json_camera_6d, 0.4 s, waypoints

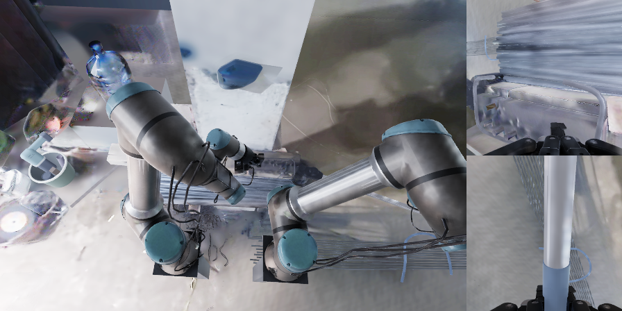R 837 259 1014, 31 57 76, 39 -81 45, 23. L 112 39 1089, 55 31 77, -83 19 52, 0. Camera 999, 1 -49 -87
{"right": {"position": [0.837, 0.259, 1.014], "rotation": [-0.869, -0.155, 0.470, 0.386, -0.806, 0.448], "gripper": 0.023}, "left": {"position": [0.112, 0.039, 1.089], "rotation": [-0.019, 0.931, -0.365, -0.835, 0.186, 0.518], "gripper": 0.000}}

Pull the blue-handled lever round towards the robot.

{"right": {"position": [0.877, 0.099, 1.105], "rotation": [-0.942, 0.109, 0.317, 0.064, -0.870, 0.489], "gripper": 0.022}, "left": {"position": [0.111, 0.041, 1.090], "rotation": [-0.020, 0.928, -0.371, -0.839, 0.187, 0.512], "gripper": 0.000}}
